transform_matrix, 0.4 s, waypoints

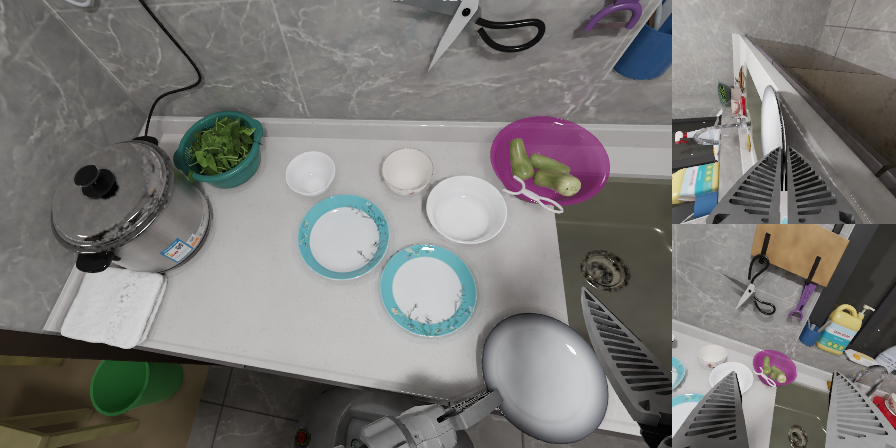R 455 -242 369, 92 -8 -37, 6 -93 35, 118. L 347 -174 42, 47 -79 -39, -18 34 -92, 4. Camera 357 1 694, 39 20 -90, 16 -98 -15
right matrix: 0.376 0.064 0.924 0.455 0.350 -0.933 -0.077 -0.242 0.858 0.353 -0.373 0.369; gripper: 0.118
left matrix: -0.864 -0.178 0.470 0.347 -0.502 0.343 -0.794 -0.174 -0.020 -0.922 -0.386 0.042; gripper: 0.004

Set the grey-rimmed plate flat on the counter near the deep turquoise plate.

left matrix: -0.863 -0.190 0.468 0.345 -0.505 0.320 -0.802 -0.176 0.002 -0.928 -0.372 0.065; gripper: 0.000
